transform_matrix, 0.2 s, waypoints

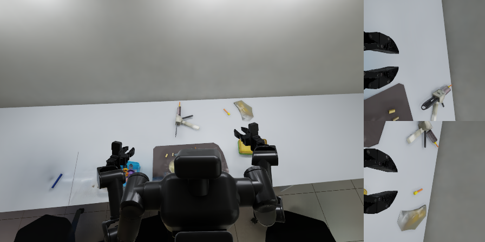R 481 -330 166, 79 23 -57, 28 -96 -1, 42. L 379 389 159, 73 -20 -66, -26 -97 1, 29. Camera -150 45 1363, 52 0 -86, -4 -100 -2
right matrix: 0.552 0.276 0.787 0.481 0.151 -0.961 0.231 -0.330 0.820 -0.009 -0.573 0.166; gripper: 0.042
left matrix: 0.638 -0.258 0.725 0.379 -0.163 -0.966 -0.200 0.389 0.752 0.009 -0.659 0.159; gripper: 0.029

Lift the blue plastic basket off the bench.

right matrix: 0.553 0.276 0.786 0.480 0.152 -0.961 0.230 -0.331 0.819 -0.008 -0.574 0.165; gripper: 0.029
left matrix: 0.677 -0.240 0.695 0.347 -0.166 -0.971 -0.173 0.412 0.716 0.002 -0.698 0.156
